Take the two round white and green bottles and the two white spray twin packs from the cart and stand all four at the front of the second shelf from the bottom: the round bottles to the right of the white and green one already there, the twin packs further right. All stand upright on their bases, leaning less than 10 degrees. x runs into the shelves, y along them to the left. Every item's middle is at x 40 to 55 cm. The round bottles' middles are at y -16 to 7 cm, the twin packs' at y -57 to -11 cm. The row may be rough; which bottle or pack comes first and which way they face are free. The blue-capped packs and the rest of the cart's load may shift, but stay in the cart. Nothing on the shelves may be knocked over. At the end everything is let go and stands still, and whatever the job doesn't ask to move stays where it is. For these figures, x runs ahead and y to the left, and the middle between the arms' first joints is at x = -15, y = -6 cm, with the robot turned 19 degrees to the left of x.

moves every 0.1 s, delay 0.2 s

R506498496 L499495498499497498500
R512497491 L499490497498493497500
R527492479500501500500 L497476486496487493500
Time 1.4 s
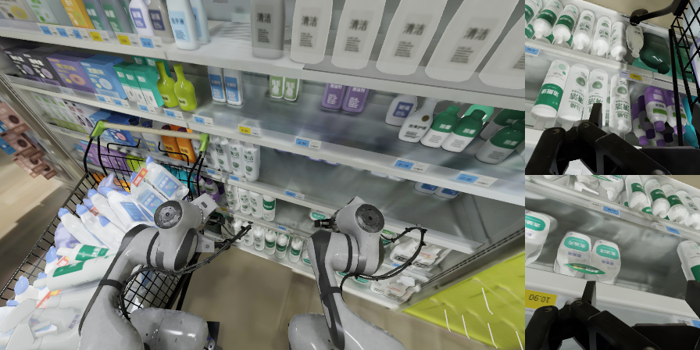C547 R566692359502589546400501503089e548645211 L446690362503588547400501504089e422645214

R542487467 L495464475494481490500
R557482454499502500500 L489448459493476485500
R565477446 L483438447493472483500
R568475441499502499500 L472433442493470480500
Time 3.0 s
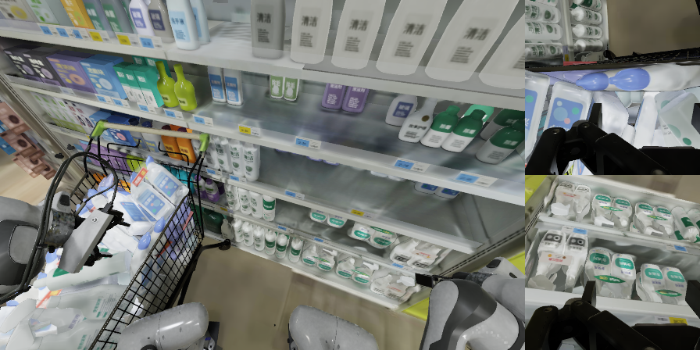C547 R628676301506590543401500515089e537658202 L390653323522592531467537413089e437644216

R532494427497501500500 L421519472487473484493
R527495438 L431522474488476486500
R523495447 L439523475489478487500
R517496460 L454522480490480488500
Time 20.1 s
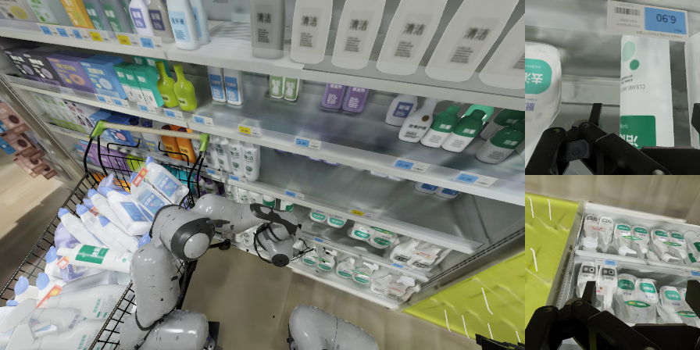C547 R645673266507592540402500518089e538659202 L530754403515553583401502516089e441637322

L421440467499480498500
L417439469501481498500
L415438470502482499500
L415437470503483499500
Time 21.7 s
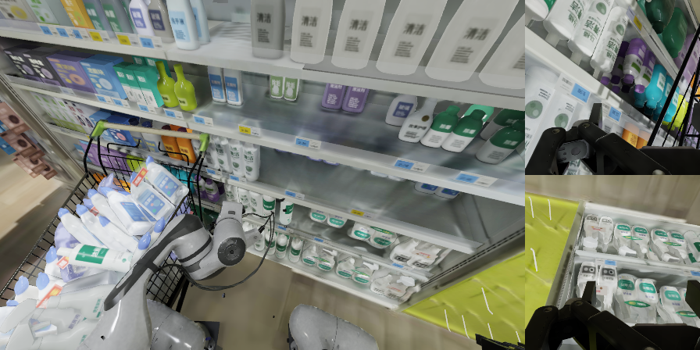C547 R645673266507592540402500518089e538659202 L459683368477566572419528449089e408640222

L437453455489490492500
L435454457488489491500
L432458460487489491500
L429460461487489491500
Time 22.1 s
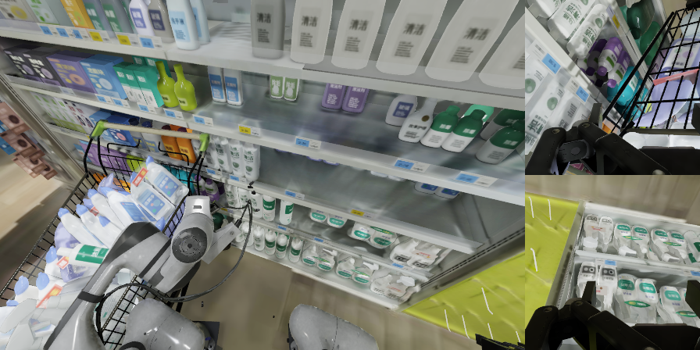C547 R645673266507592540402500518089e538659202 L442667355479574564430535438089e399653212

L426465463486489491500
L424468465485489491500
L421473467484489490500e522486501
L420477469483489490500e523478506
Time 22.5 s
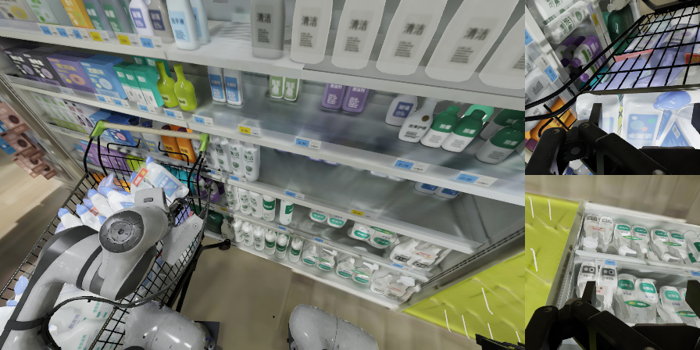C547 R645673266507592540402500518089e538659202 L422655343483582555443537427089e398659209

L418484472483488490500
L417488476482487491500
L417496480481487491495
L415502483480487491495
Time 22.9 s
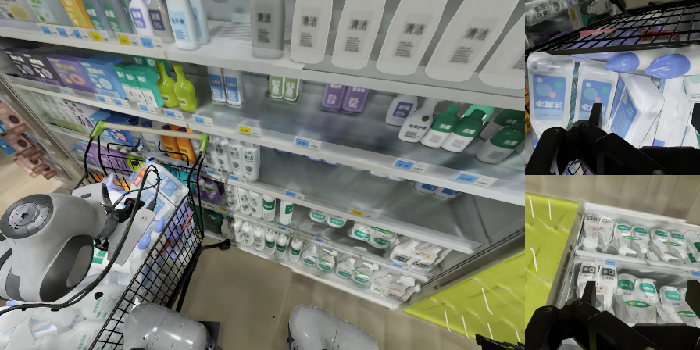C547 R645673266507592540402500518089e538659202 L398648333491589544457536417089e400659208

L415512487480487492500
L414519488479486493500e509454536
L423530491479487495500e509458535
L430537491479487496500
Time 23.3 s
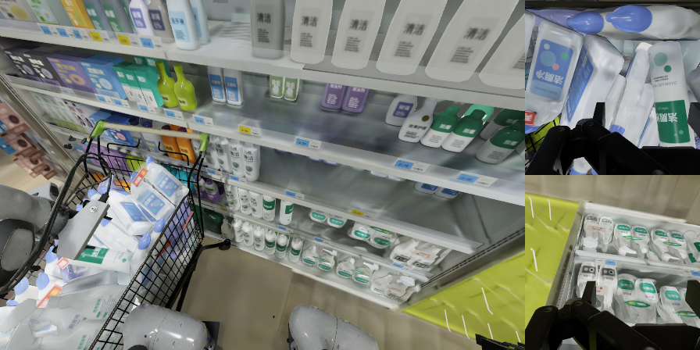C547 R645673266507592540402500518089e538659202 L375651328501595531473530409083e401653212

L445544492480488498500
L456548493482489499500
L469546495484491500500
L478544496487493501500
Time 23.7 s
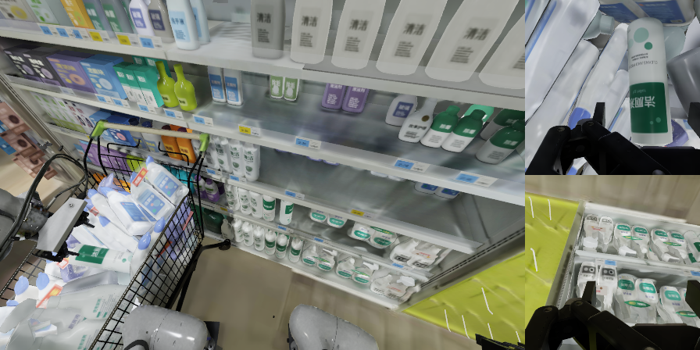C547 R645673266507592540402500518089e538659202 L358663327508598518487519403083e401646218

L485535497490494503500
L488528497492495504500
L489517496494496505500
L489511496495497505500
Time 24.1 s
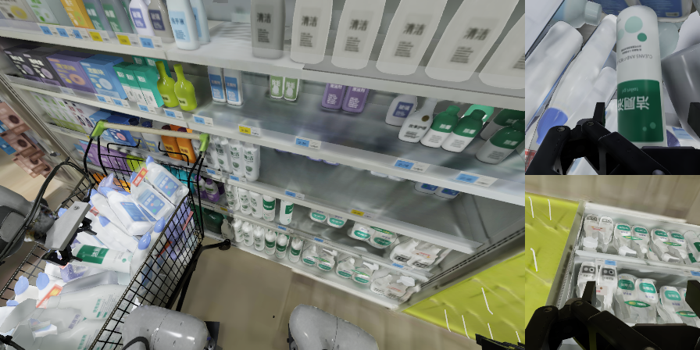C547 R645673266507592540402500518089e538659202 L354674327512599509493510401083e401642222

L489506496496498505500
L489505496496498505500
L489505496497498505500
L489505496497498505500
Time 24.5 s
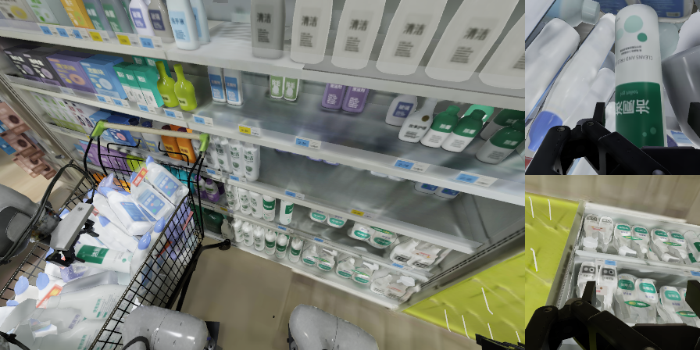C547 R645673266507592540402500518089e538659202 L354677327512599507494508400083e401642222

L491504497497498504500e508493504
L494502498498499503500e507494504
L497501499
hold
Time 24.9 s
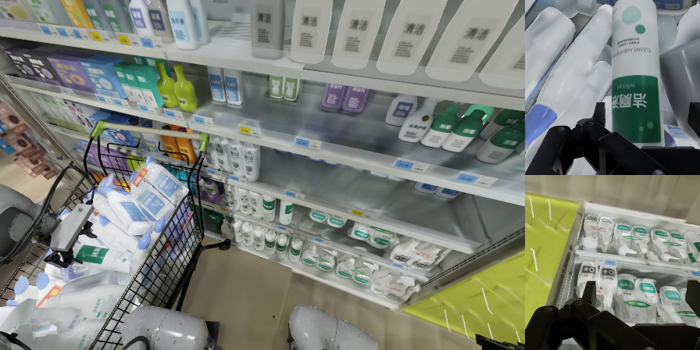C547 R645673266507592540402500518089e538659202 L352678326509599506496506400083e402641222

L501498500
L501498500
hold
hold
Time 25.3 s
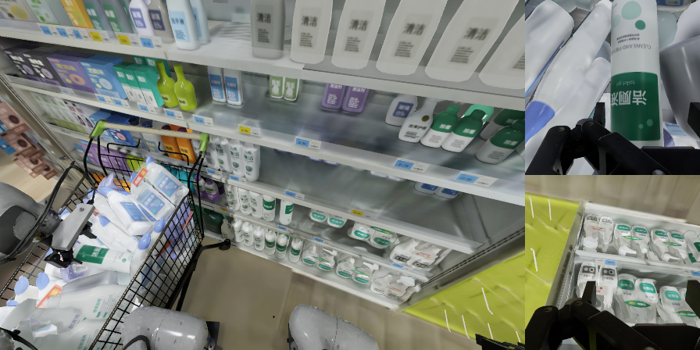C547 R645673266507592540402500518089e538659202 L351678326507600504497505400083e403640223

hold
hold
hold
hold
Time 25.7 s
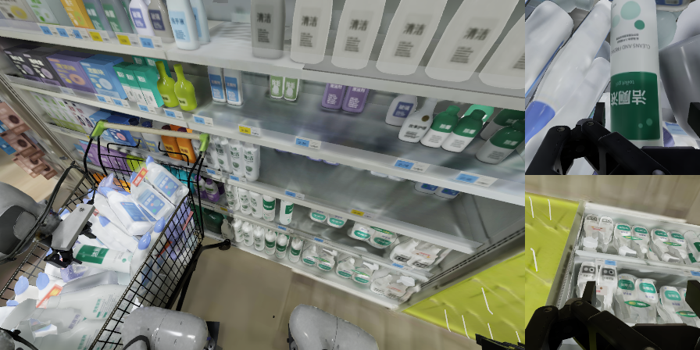C547 R645673266507592540402500518089e538659202 L351678326507600504496505400083e404640223

hold
L502506500
L502513501500500501500
L504528502500500502500
L504541502500500503500
L505548501
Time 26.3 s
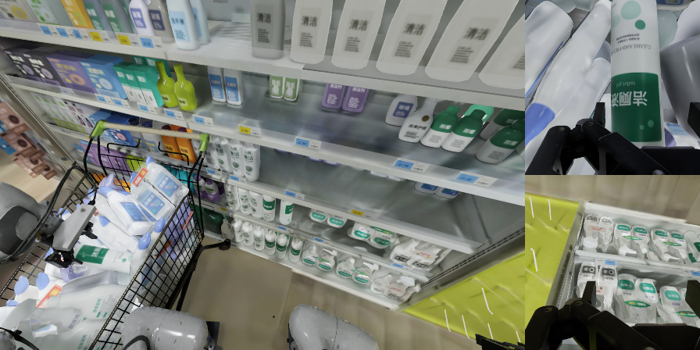C547 R645673266507592540402500518089e538659202 L351680326506600504495504400083e404640223

L505550501
L505542501
L504535501502498499500e500511488
L504525501502497499500e500509490
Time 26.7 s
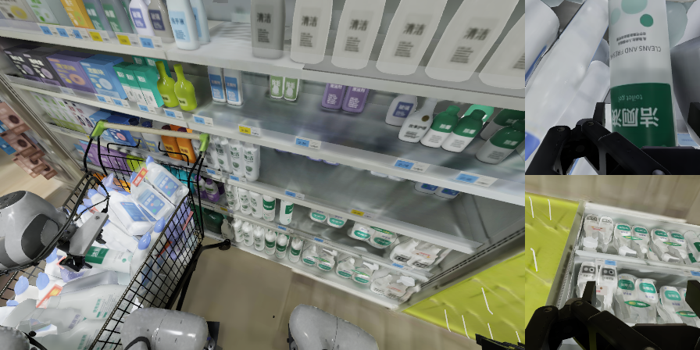C547 R645673266507592540402500518089e538659202 L352692327503600502494503400083e405641221

L503520500502497500500
L502512500502497500500
L501508500502497499500
L501504499502497499460
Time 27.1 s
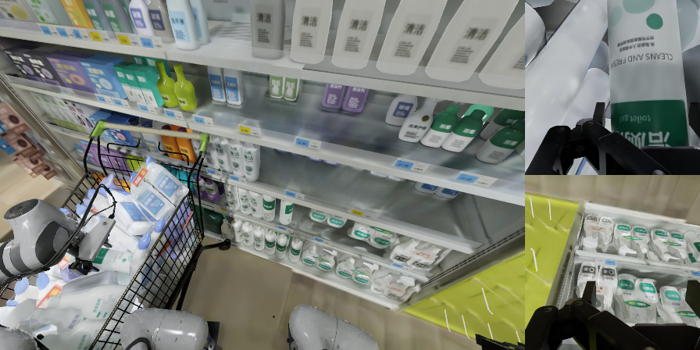C547 R645673266507592540402500518089e538659202 L352700327503600503493503400083e406642220

L500503499502497499460
L500502499502497499460
L500502500501497499460
L500503500501497499460
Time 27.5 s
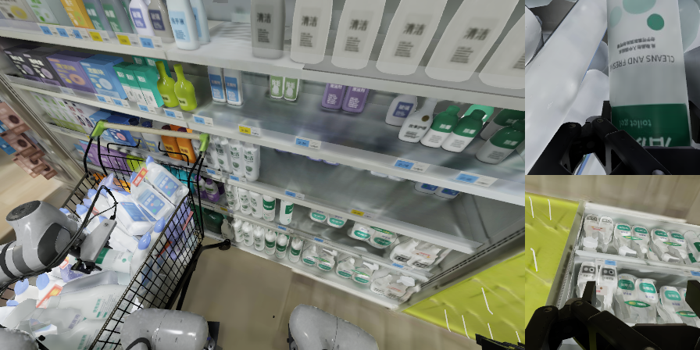C547 R645673266507592540402500518089e538659202 L353701327503600503493503400070e406642219

L501503500501497499460
L501503500
L501502501
L501502501
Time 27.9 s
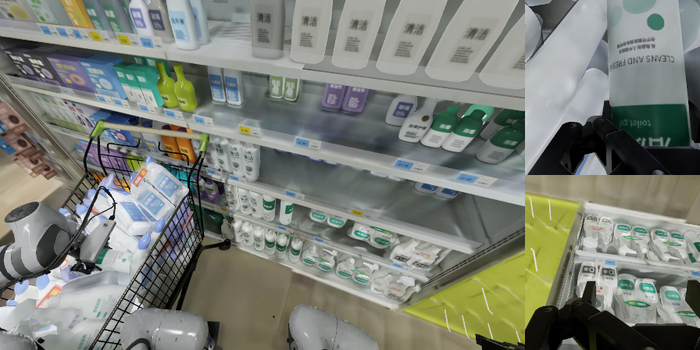C547 R645673266507592540402500518089e538659202 L352701327503600504494504400070e406643218

L501502501
L499495501
L498488501
L495472501
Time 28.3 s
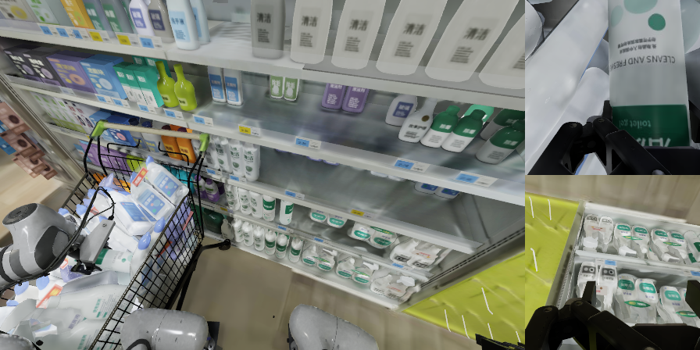C547 R645673266507592540402500518089e538659202 L352701327503600505496505400069e406644218

L492457501499500501490
L492436501499500504490
L492418500499500507490
L496407500499502510490
L501405502498502510490e517475523
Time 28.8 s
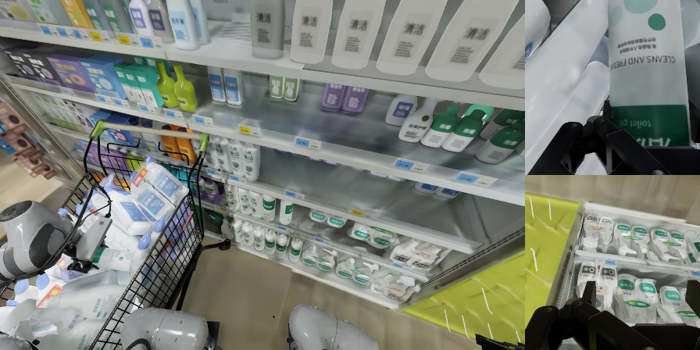C547 R645673266507592540402500518089e538659202 L351695327502600506498506400069e405644218

L505409503498503510490e517472526
L506414504497503509490
L507424505497503507490
L508432505496503506490
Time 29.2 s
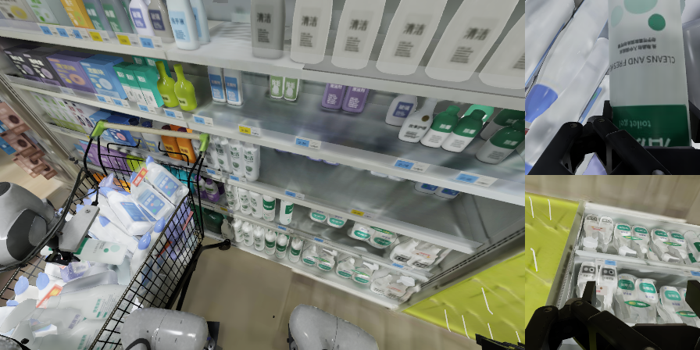C547 R645673266507592540402500518089e538659202 L348673326490599508498507400069e407642220

L508445506496504504490
L509455506496505503490
L510466506496505502490
L511474506496506501490
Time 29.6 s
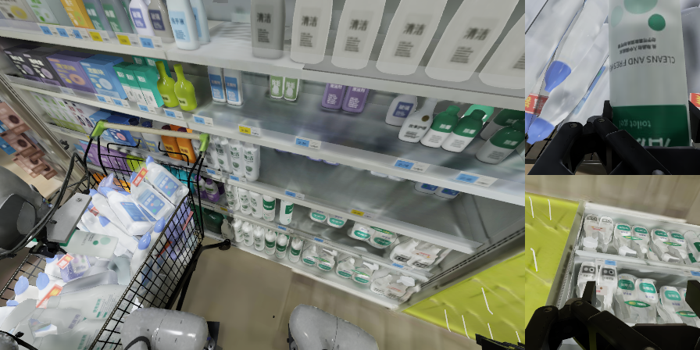C547 R645673266507592540402500518089e538659202 L348659326484598507500508400069e409639223

L511478506496506500490
L511480506496506500490
L511480506496506500490
L511479506497506500490
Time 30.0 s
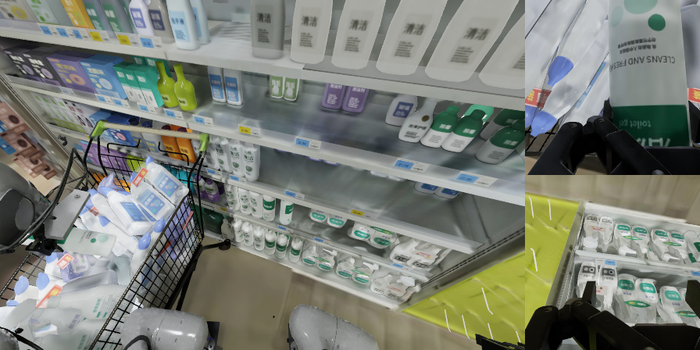C547 R645673266507592540402500518089e538659202 L348657326482598507500507400069e409637224

L509481506497505500490
L504485505498504500490
L500491502
L498496500
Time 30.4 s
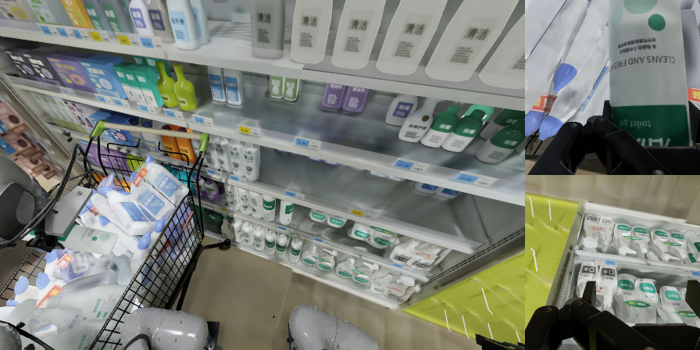C547 R645673266507592540402500518089e538659202 L351653327483598505496505400069e410636226

L498500498
L499501498
L500502498
L500502499
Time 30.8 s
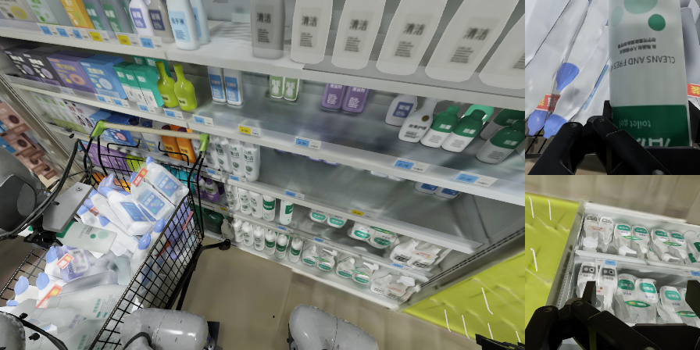C547 R645673266507592540402500518089e538659202 L350651328483598504495503400069e411633229

L501502499
L501502499
L503495501501502501490
L505489503500504502490
L514475505499509504490
L524462507499513507490
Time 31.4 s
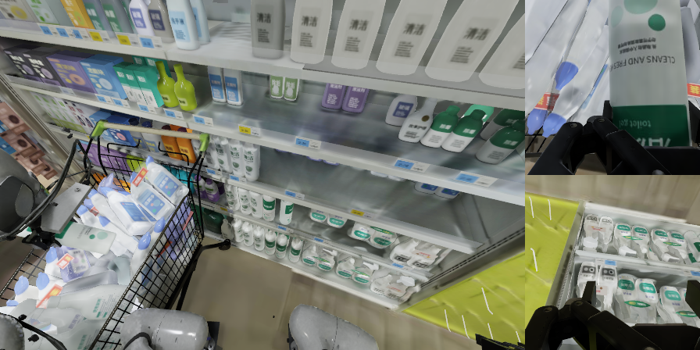C547 R645673266507592540402500518089e538659202 L350651327483598504495503400069e412633229

L540453506499517511490
L553449504500519514490
L566456500502520517490
L572463497504520518490
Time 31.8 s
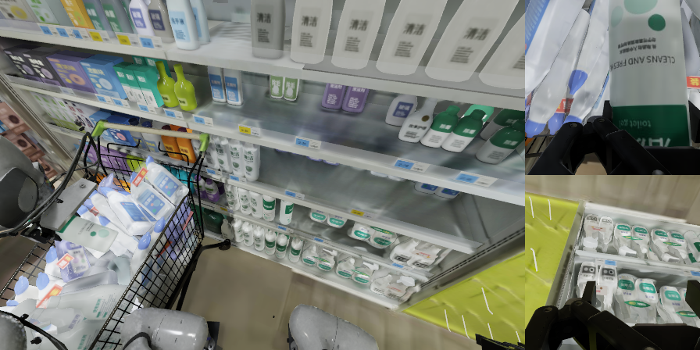C547 R645673266507592540402500518089e538659202 L358641328478597507481502402069e412633229

L576475498506520520490
L578487500508519521490e508525467
L578501506509519522490e506528466
L578509513511519523490
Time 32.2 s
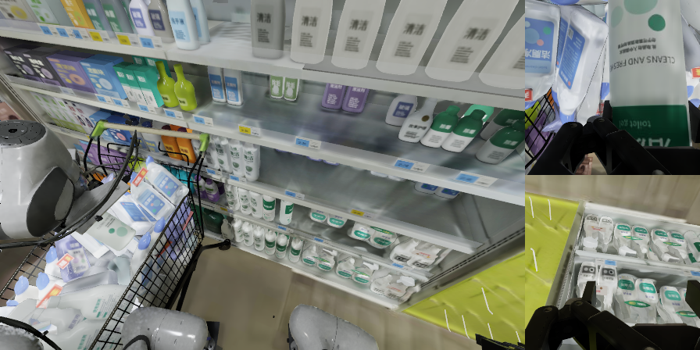C547 R645673266507592540402500518089e538659202 L382629328464592516461501408069e414636224

L576518526513520523490
L574524534514520523490
L569531543515520522490
L564534549515520522490
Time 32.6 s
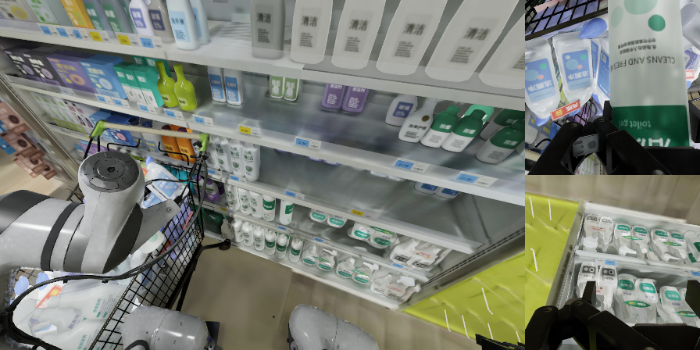C547 R645673266507592540402500518089e538659202 L407628331450581533442497418069e416643216

L556536555515520522490
L552537559515521523490e493505497
L548538563515521522490e497500501
L546539564514522521490
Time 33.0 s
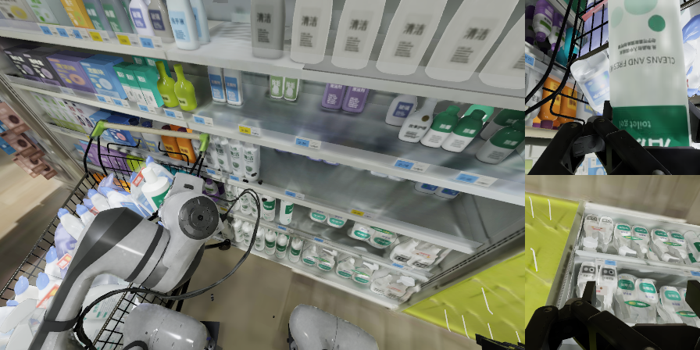C547 R645673266507592540402500518089e538659202 L430638344446565553426493433069e414646214

L544540566513522520490
L545542566511524518490
L548544565509525516490
L550546563507526515490
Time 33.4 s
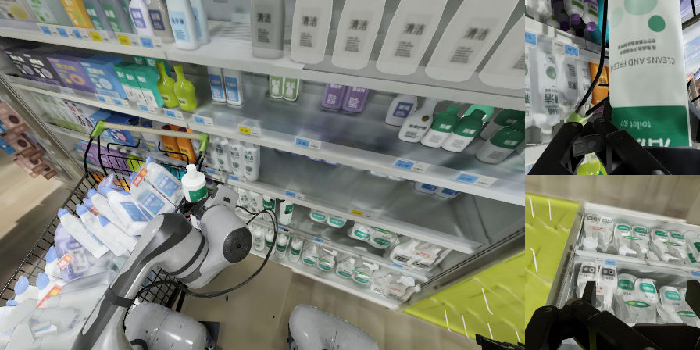C547 R645673266507592540402500518089e538659202 L445648362450547572414485451069e414644216

L554548558506528513490e527471531
L556549555504529511490e534470535
L560549546502530508490
L565549537501530506490
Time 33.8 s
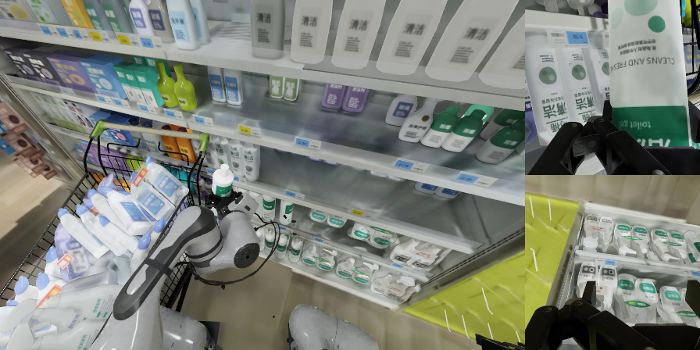C547 R645673266507592540402500518089e538659202 L461661380467535587407474475069e418636224

L572548523499529503490
L577546513498529500490
L581541502498527498490
L582539496497526496490
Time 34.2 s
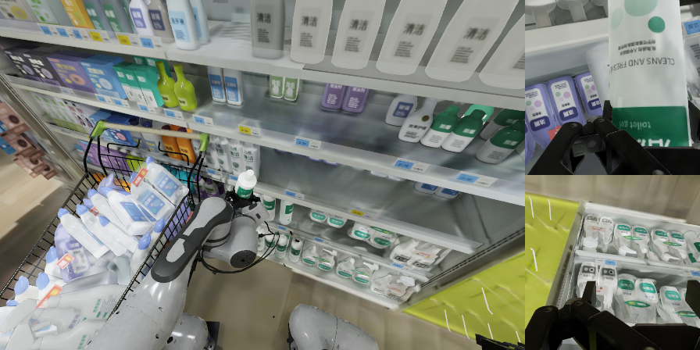C547 R645673266507592540402500518089e538659202 L481675389493533594405468504069e427629235

L582539489497523494490
L582539485497521493490
L581542481498519492490
L580544480499517492490
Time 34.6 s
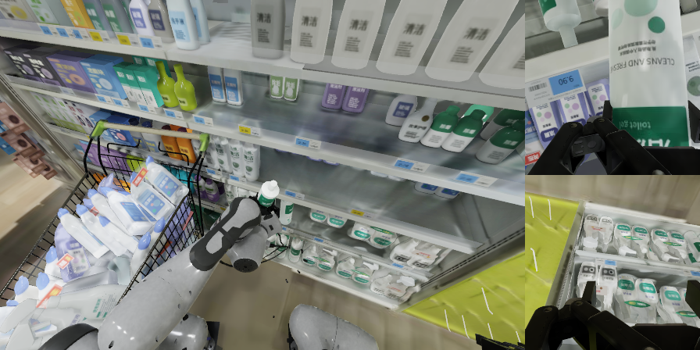C547 R645673266507592540402500518089e538659202 L505686387518533593409470529069e431623247

L577549482501514492490
L575554484502512492490
L568561492504509493490
L562567498506507495490
